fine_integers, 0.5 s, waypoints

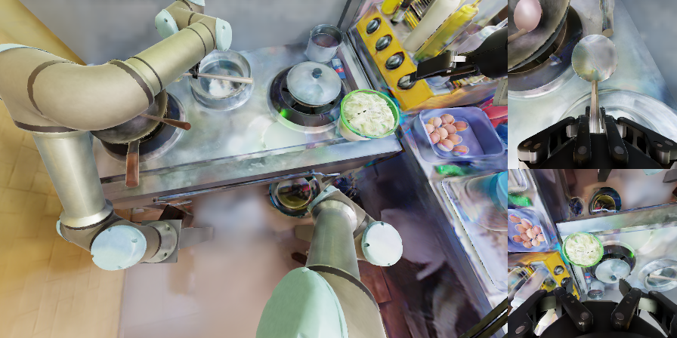R 374 -433 419, 48 -2 -88, -1 100 -2, 88. L 744 252 99, -2 28 -96, 99 -15 -6, 21. Camera 54 -22 740, 31 1 -95, -2 -100 -1
37450,-43338,41860,-175,26395,-299,8759,74373,25187,9881,-22124,-18812,-2449,2057

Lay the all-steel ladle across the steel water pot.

37450,-43339,41858,-175,26395,-299,8760,74270,25108,9453,-22088,-18812,-2653,45
